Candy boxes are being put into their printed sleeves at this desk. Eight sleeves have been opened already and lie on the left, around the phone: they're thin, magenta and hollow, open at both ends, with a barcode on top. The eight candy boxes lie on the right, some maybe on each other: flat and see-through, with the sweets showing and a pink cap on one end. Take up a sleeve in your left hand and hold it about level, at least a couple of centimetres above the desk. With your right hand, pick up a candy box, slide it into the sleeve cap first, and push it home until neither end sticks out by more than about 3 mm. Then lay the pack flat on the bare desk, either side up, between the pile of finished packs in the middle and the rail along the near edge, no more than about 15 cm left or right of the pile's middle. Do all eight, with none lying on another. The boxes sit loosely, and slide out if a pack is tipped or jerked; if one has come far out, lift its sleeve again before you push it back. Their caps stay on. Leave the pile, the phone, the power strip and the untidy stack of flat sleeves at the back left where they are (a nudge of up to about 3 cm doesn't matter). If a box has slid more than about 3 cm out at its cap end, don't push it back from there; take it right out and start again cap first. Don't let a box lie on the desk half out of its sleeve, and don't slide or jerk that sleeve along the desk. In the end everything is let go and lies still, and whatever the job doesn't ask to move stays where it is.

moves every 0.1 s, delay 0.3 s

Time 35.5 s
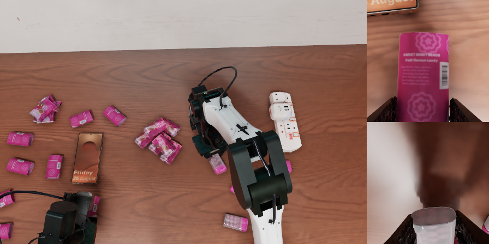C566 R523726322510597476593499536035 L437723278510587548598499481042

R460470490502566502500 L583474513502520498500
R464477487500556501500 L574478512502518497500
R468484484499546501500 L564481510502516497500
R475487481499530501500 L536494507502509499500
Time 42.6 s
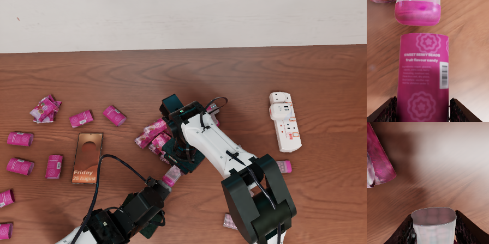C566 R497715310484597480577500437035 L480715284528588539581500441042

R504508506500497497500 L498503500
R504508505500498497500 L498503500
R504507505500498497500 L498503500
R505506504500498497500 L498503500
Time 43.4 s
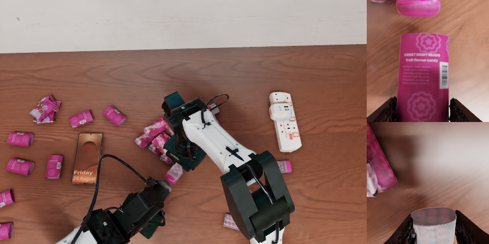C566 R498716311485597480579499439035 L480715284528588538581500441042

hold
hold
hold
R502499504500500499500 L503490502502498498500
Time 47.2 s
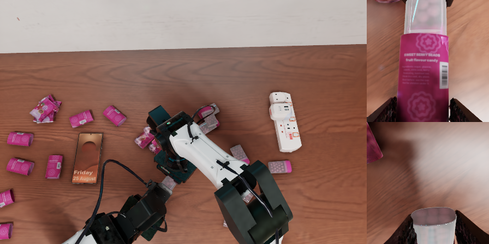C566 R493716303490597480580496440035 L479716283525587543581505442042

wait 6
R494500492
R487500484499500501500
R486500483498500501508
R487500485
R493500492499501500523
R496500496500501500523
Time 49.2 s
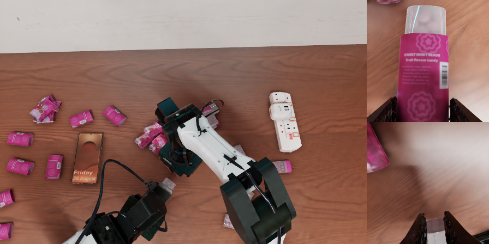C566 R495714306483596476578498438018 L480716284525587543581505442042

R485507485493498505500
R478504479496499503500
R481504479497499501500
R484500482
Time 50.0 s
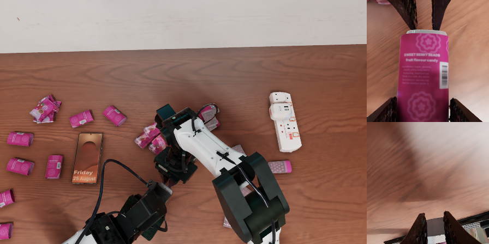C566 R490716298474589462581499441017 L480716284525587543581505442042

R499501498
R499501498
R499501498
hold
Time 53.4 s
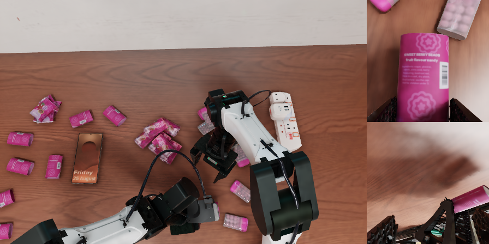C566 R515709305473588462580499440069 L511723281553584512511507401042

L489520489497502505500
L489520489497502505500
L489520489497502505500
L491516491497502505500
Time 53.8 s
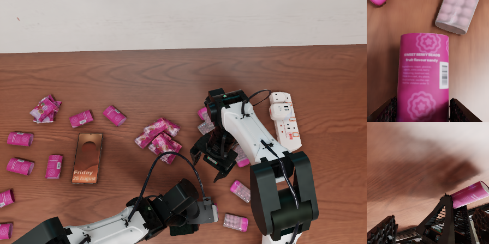C566 R515709305472589463580500440069 L510725280552585511511507401042

L495509495498502503500
L498503497
L498502498
L498502498
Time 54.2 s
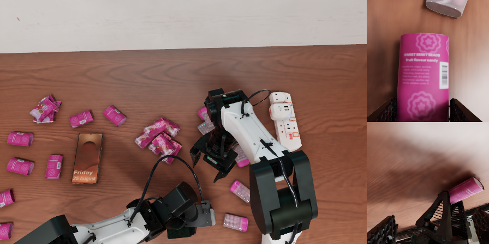C566 R515709305473588462580499440069 L508729278549587509510505401042

L499502498
L499502498
L499502498
L499502499
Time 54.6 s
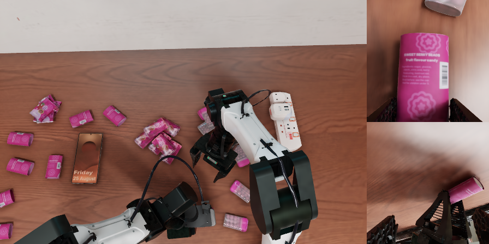C566 R515709305473588462580499440069 L508729278549587509509505401042

hold
hold
hold
hold
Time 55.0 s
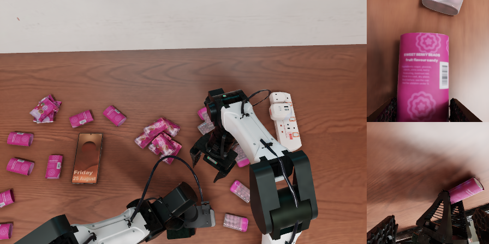C566 R515709305473588462580499440069 L508729278549587508508504400042

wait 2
R498500496501494499485 L500499501500499499514
R497500492501489499485 L500499501500499500509
R500501487503479499493 L505488504502499497500
R502502484504471499500 L511475507503499495500
R506502481505465499500 L506465508502495495500
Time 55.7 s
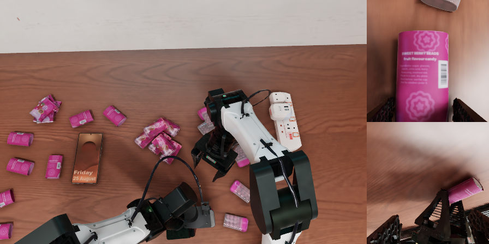C566 R516709305473589462581499441058 L508730277548587507508504400050

R509502479505463499500 L503455509502490494500
R511503479506461499500 L482457517504474492510
R511501479507460500500 L461465524505459491510
R511498480508460501500 L435481522503446494505
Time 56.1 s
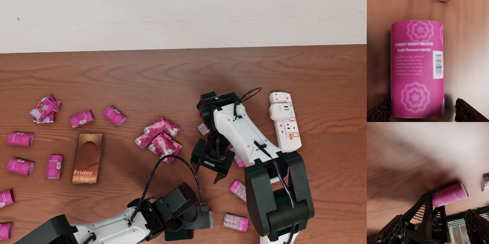C566 R516710302484590459593499462055 L505729276545589504508501400051

R511496481509460501500 L423490523501437496500
R512496481509460502500 L422489525503433495500
R512497481508460502500 L421487527505430495500
R512498481507460502500 L420487528507429494500
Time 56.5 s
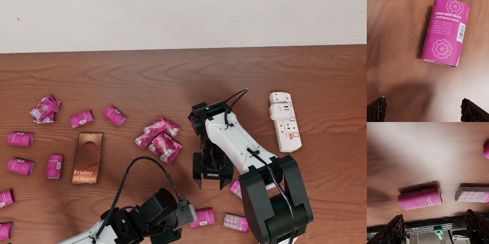C566 R519712296498591458600499494055 L495722276546587518534502406060

R511498481506460502500 L419487528508428494500
R511498480506459502500 L418487526510429494500
R511498481506459503500 L418486524512429495500
R512498481505460503500 L420483525513430496500
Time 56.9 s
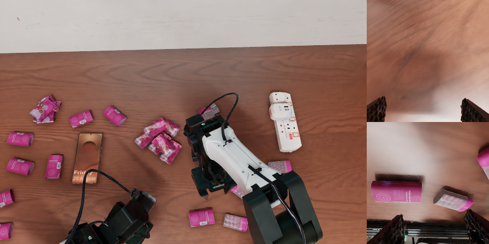C566 R523712290512594467594501535055 L466721279520588542587504451060

R512499481505460503500 L421481527514431497500
R511500481504460503500 L421480526515433498500
R511500480504459503500 L422479525516434500500
R510501481503460503500 L421480522515436502500
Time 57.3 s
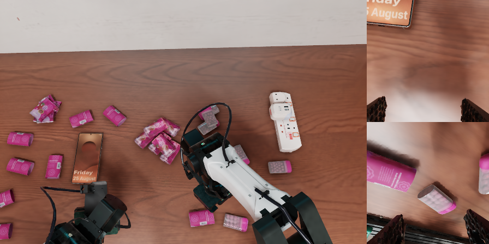C566 R526712285519596478574501567055 L440721282485587547598507519060

R510501481502461503500 L419481520514437504500
R511506484501469502500 L418481519513437505500
R512510486500477501500 L418482517512438507500
R509515490499485500500 L418482516511438509500
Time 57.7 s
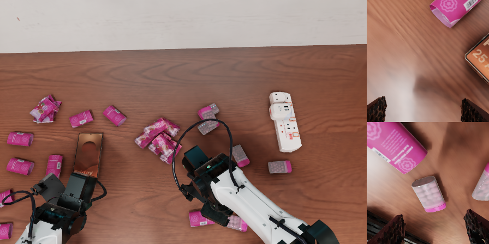C566 R529713280521597488549501587055 L418719286458585533569506572060

R505517493499491500500 L417483516510439510500
R503512495500494500500 L432488514509449511500
R504508493499496500500 L446494511507460511500
R504506493499497499500 L468497507506476510500
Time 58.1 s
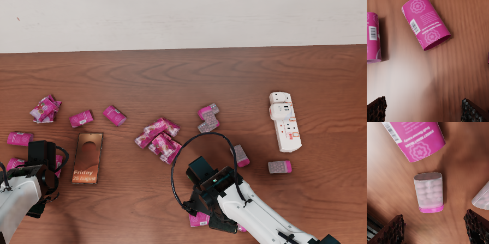C566 R531716277521598494526501597055 L390718289443582494501508600060

R503505494 L479498507507486510500
R503504495 L487493506506492509500
R503504494 L488490506505495508500
R502503495 L488489507505496508500
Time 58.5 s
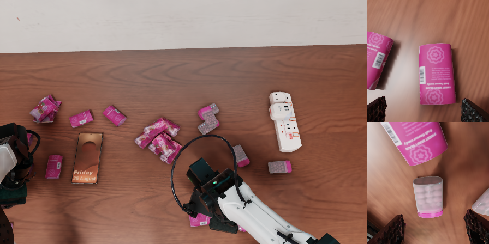C566 R531717277520598494523501597055 L377720290447580472464509593060

R501501498 L488489507505497508500
L488489507504497508500
L488489506504497508500
L490491505503498506500
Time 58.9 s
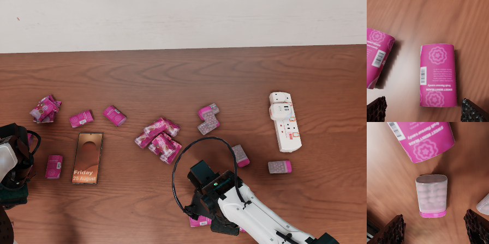C566 R533718276522597493523502597055 L377721290447580471461508592060

L494494502502498504500
L497496502
L499497502
hold
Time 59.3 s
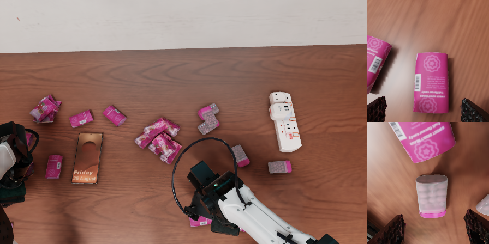C566 R532718276521597494522501598055 L374719291444578471459504591060

hold
hold
hold
R502508500500504500500 L505511499498504499500
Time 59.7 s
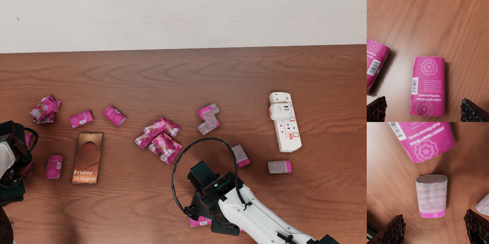C566 R532718276521598494522501598055 L373718291442577471458502591060

R504516501501508500500 L509522497495507498500
R506523500500510499500 L510531495493508497500
R507528498498510498500 L512537490490508496500
R505526495496505498500 L505531493494503498500
R502522493496499498500 L498523495498498499500
R501513495497498499500 L498515494
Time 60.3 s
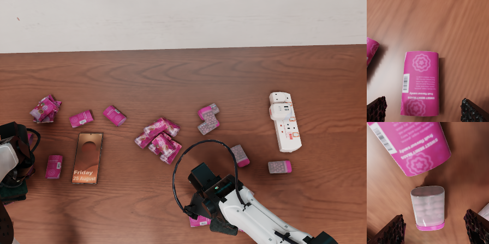C566 R532723277519598497524498597055 L373723293441577475460500592060

R501508496497499499500 L501510494
R501504497497500499500 L502507494
R501504497497500499500 L502507494
R501504497497500499500 L502507494
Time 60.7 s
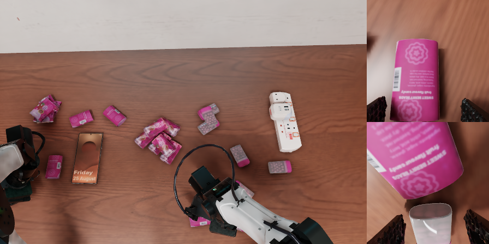C566 R533729276520598496525499597055 L373728294441577474461501592060

R501504497497500499500 L502507494
R500502498 L502506494
L502504494
L502503495
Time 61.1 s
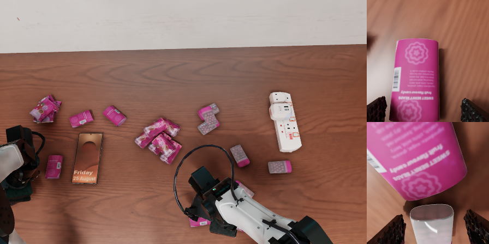C566 R533729276521598495525500597055 L373729294441577474460500592060

L501502496
L501501498
hold
hold
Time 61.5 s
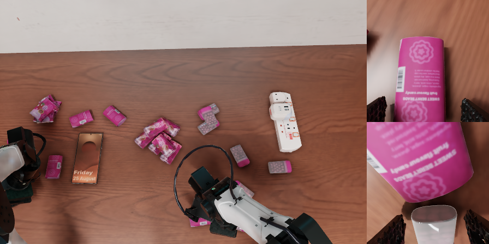C566 R533730276521598494525501597055 L374730292442577473460502592060

hold
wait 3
R499499501501500500475 L500500500500500500476
R499499501501500500475 L500500500500500500476
R496494506502500501489 L498492506502500500489
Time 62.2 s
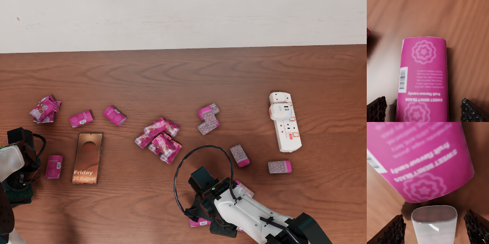C566 R533730275521597494525501597055 L374730292442577473460502592060

R494488510504500503500 L497485510504500501495
R493478510503506503500 L506478508502506500495
R495471507502512504500 L515472505500512500495
R489472515501524503506 L535470505502528500505
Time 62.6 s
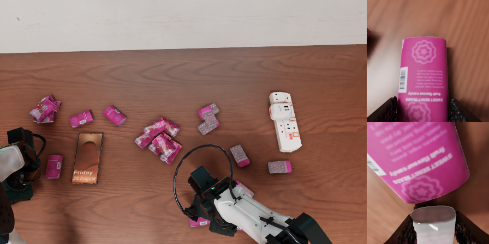C566 R532729277521598495525500597035 L374730292442577472460503592042

R485477522501534502500 L555473503503542500500
R480483528500543501500 L572480500501555499500
R480488528499549500500 L580485498499560498500
R478490529499553500500 L583488495497563499500
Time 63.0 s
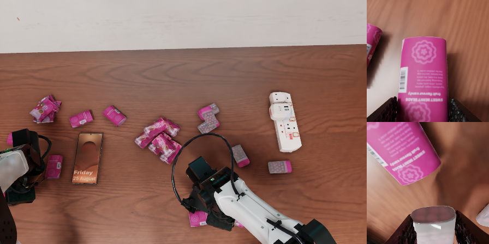C566 R531722278519598493531501595035 L378726291440577477468503595042

R478491530499555500500 L583489494498564500500
R477492530499556500500 L582489493498563501500
R477493530498556500500 L582490491498563502500
R477495530498556500500 L583490491499563502500
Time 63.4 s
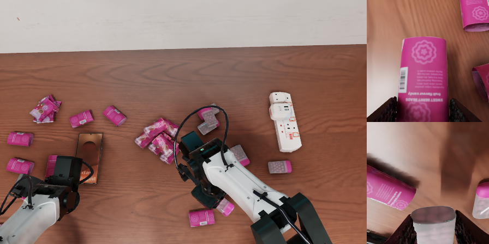C566 R522716290514598484572501570035 L407721289442578523536500593042

R477496530497556500500 L584490489499562502500
R478497530496556500500 L585489489500563502500
R478498530496556500500 L586488488501564502500
R477500532497556501500 L589486486501565503500
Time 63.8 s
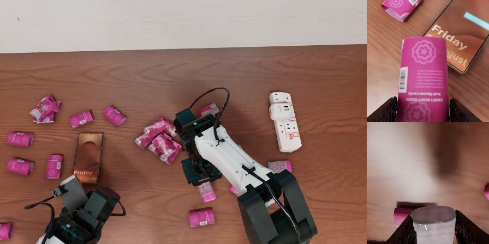C566 R514714301504598479597502525035 L434718288470578555587499549042

R477502533497556501500 L593484486502567504500
R479507518496545499500 L584487485502561504500
R482511503495535497500 L577486485503556502500
R485509488495522497500 L545496490501536502500
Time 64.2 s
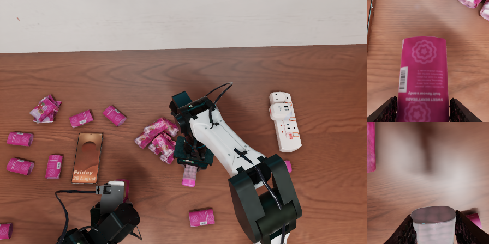C566 R505713311492598480597503474035 L461715286510577563599498488042

R484506481497513498500 L519504495500518502500
R491506482497508499500 L508501499501508500500
R498502487498506499500 L507498500501505499500
R502498494499505500500 L505498499501505499500
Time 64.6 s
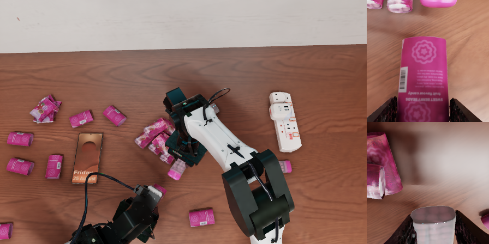C566 R499715314487597482584501445035 L478716284533579552584500446042

R503497496500504500500 L504497499500504499500
R503497496 L504497499501504499500
R503497496 L504497499501503499500
R502495497 L503497499
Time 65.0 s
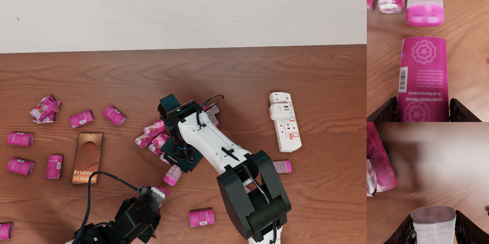C566 R497717311487597480582499442035 L479717284535579551582501443042

R501494500 L503497499
R501496500 L502497499
L502497500
L502497500
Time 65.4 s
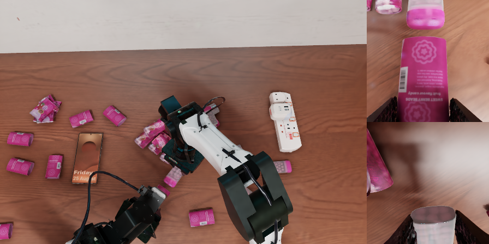C566 R498717310487597480580498441035 L479717284536579550581501441042

L501497500
L501498500
L500498501
hold
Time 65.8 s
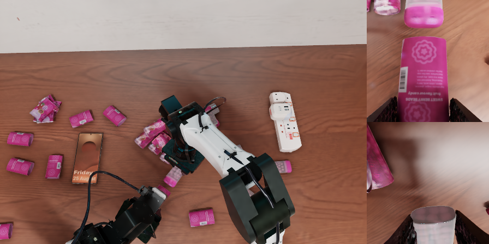C566 R498716309487597480580499440035 L480717284536579550581501441042

hold
R498502497
R495503494
R493502490
R489499487
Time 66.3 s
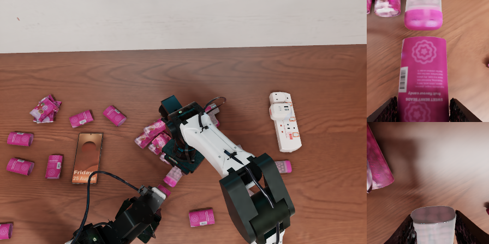C566 R498716309487597480580499440035 L480716284537578551581500441042

R487498485
R487498486
R491499490
R495500493
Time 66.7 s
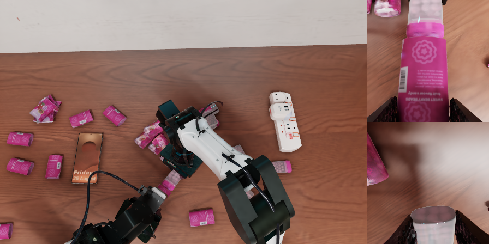C566 R496717306487597480580499440035 L480716284537578551581500441042

R497500496
R498500498
R498500498
R499500498
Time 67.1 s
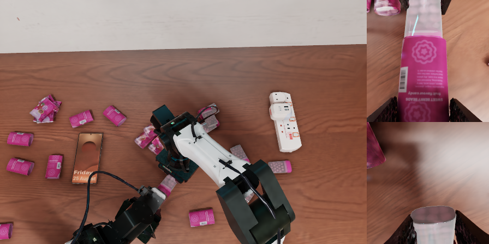C566 R494717304486597481580499440035 L480717284536578550581501441042

hold
hold
hold
hold
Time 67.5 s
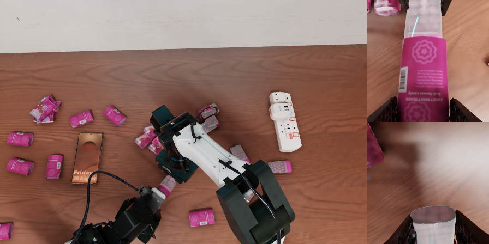C566 R494717303486597481580499440035 L480717284536578550581501441042

R493500493
R487500486
R486500483499499500508
R489500486
R495501494499501500523
R498501498499502500523
R513501517500501499512
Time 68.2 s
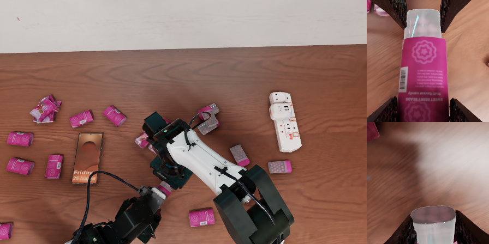C566 R490717299487597481581499442035 L480716284537578550581500441042

R527502535501499498500
R523502534496499504460
R514505526491498509460
R503509509486497512481
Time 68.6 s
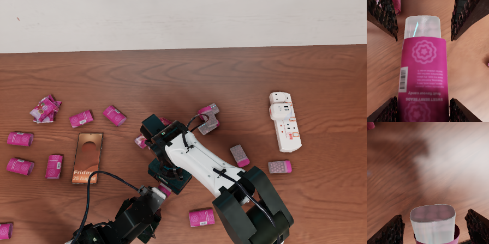C566 R490716299487597480580499440057 L480716284537578550581500441042

R496509503484496514500
R495509498486497512500
R496511493489498508500
R487506487494499505500
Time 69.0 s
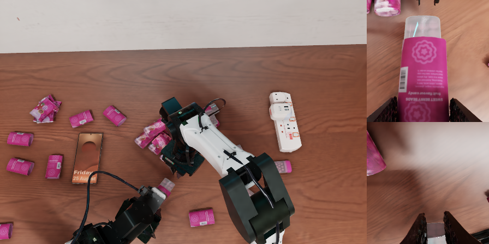C566 R496716306482595474579499439018 L480716284537578550581500441042

R479502482497500503500
R481502481
R484498485
R492495493
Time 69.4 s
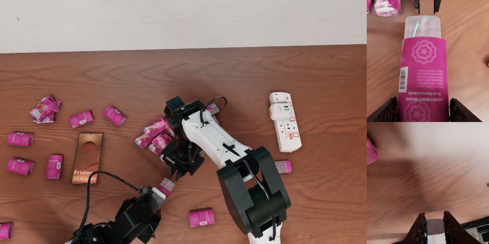C566 R494717303474589463580499441017 L480716284537578550581500441042

R495496496
R497498498
R498499499
hold
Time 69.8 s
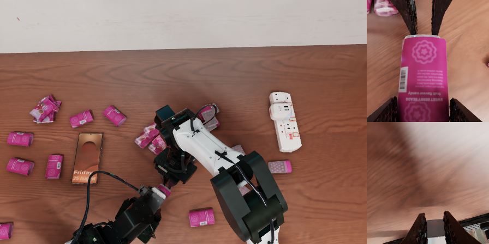C566 R489717298474589462581498441017 L480716284537578550581500441042

hold
R502499506
R505500512500499502500
R514500521501498501500 L501500500500501500500
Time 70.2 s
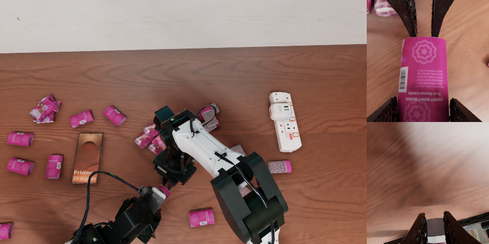C566 R489717297474589462580498440017 L480716284537578550581500441042

R523500530503497499500 L502500499
R540502536504487497537 L514496496501508499500
R553506537505476495537 L526491493502514498500
R567508539508463495518 L534494488502521498500
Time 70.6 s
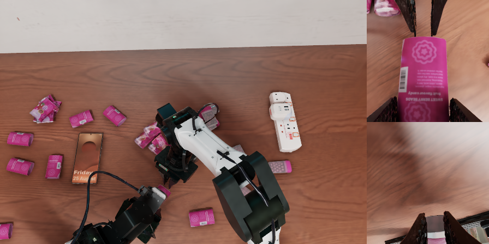C566 R490715300473589463580499440017 L480716284537578550581500441042

R576508540511453495500 L536502481500526500500
R582508540513447496500 L533510475499529503500
R584508540513443496500 L533511472499530504500
R584504540513443496500 L534509470500531503500
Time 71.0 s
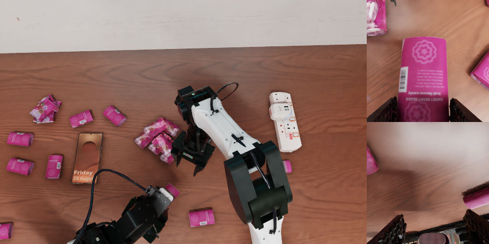C566 R505713310482591462590499456054 L486713284545575549573501432042

R583500540514443496500 L534509469500532502500
R562508528509453497500 L532510467500532502500
R541514515504463498500 L531510466500532502500
R522518503499476498500 L530510464500531501500
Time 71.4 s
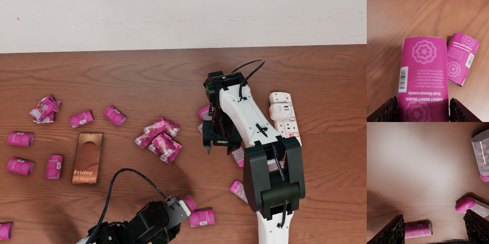C566 R529712323498596473600502502054 L496715277554576535552502415042

R512521498497485498500 L529510464500530501500
R509516499498491498500 L522515468500526501500
R508512498497495498500 L517518473500521501500
R507509498497496498500 L503528483498513502500
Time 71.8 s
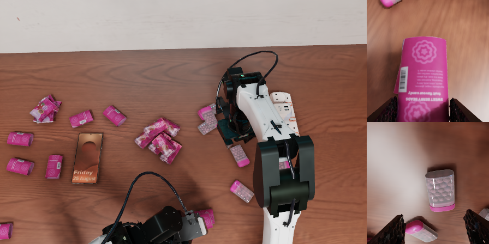C566 R540715329505598480595501532054 L505717271560577521528504404042

R507508498497497498500 L492535492497506504500
R507508498497498498500 L487535494496503505500
R507508498497498498500 L483535491495502507500
R506508498497498498500 L486526492496502505500
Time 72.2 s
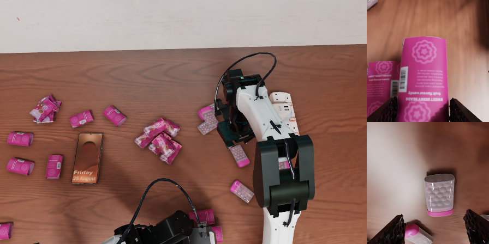C566 R540717329506598481593502538054 L513721265565576510508506400042

R505508498497499499500 L488518493496502504500
R504507499 L488516492496502504500
R503504500 L488516492496502504500
L489516492496502504500
